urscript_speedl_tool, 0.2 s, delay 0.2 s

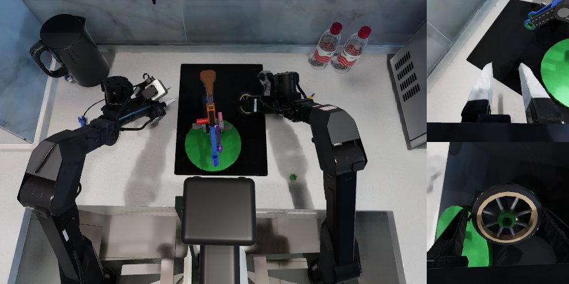R 103 871 435, -62 68 39, 78 54 30, 79. L -138 750 410, 63 48 60, 54 29 -79, 27. Camera 929, -1 95 32, 100 1 0

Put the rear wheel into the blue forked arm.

speedl(in_tool([0.060, -0.159, 0.151, 1.53, -0.10, 0.55]), a=5) # right
rq_move(159) # right
speedl(in_tool([-0.004, 0.022, 0.047, -0.07, 0.04, 0.10]), a=5) # left
rq_move(187) # left
